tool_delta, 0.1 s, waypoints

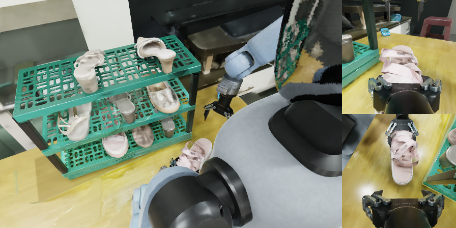R 195 725 556, -16 96 -21, -78 1 63, 102. L 89 832 433, 58 46 68, 76 -1 -65, 89. Camera 887, 0 75 66, 100 0 0

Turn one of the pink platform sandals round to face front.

R500500501499499500501 L501500500500501500460
